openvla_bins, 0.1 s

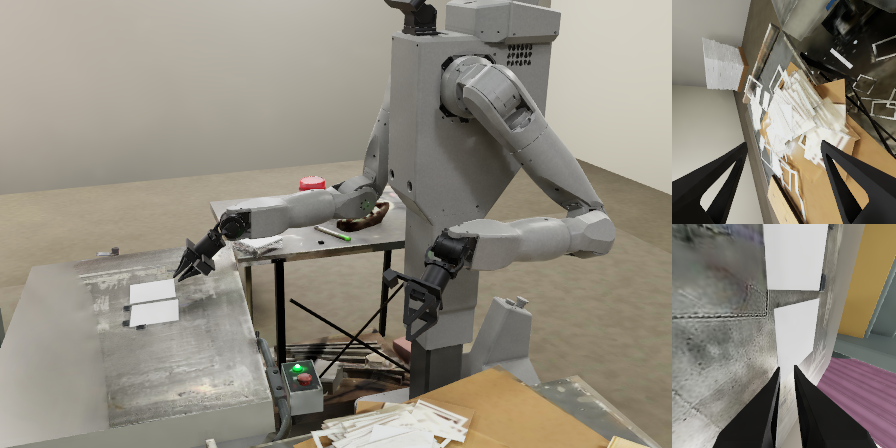R -434 144 2038, -71 70 10, -67 -63 -40, 16. L 154 218 1548, -48 79 -38, 17 51 84, 88. Base. Camera 932, 0 -94 -34

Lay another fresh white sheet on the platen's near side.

132 116 127 128 128 128 48 128 128 128 128 128 128 255 128 128 128
